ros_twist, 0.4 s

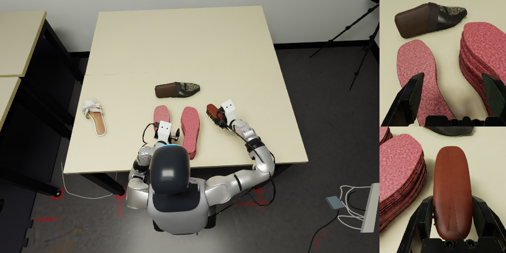R 368 -195 127, 70 42 -59, 50 -86 -2, 43. L 322 32 129, 87 -26 -41, -31 -95 -7, 69. Camera -139 -43 1031, 46 -1 -89, -5 -100 -1

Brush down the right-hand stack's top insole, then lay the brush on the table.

right_twist: {linear: {x: -0.041, y: -0.063, z: -0.104}, angular: {x: -0.04, y: 0.01, z: -0.29}}
right_gripper: {position: 0.000}
left_twist: {linear: {x: 0.004, y: 0.121, z: 0.013}, angular: {x: -0.06, y: 0.03, z: 0.08}}
left_gripper: {position: 0.070}
